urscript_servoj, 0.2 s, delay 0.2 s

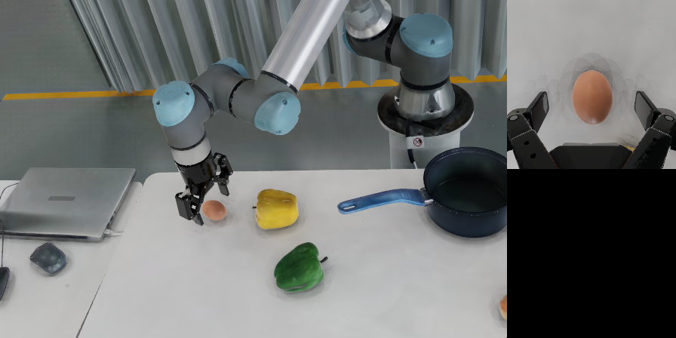R joints 88 -115 -95 -60 90 82, 615 -155 25, 0 -1 -100, -100 -10 0, 88. Camera 1058 591 904, -45 -58 -68, -65 73 -19
servoj([1.5364, -2.0110, -1.6508, -1.0543, 1.5676, 1.4387])
rq_move(0)

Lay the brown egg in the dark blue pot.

servoj([1.5369, -2.0131, -1.6538, -1.0488, 1.5672, 1.4381])
